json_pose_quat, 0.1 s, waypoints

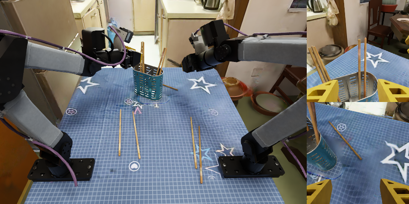R 341 -149 209, 73 27 -62, 33 -94 -2, 49. L 356 72 256, 63 -76 -17, -77 -64 0, 40. Camera -319 21 582, 76 -2 -65, -2 -100 0
{"right": {"position": [0.341, -0.149, 0.209], "rotation": [0.080, -0.889, -0.148, -0.426], "gripper": 0.049}, "left": {"position": [0.356, 0.072, 0.256], "rotation": [0.276, 0.691, -0.325, 0.583], "gripper": 0.040}}

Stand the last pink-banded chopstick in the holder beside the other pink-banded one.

{"done": true}
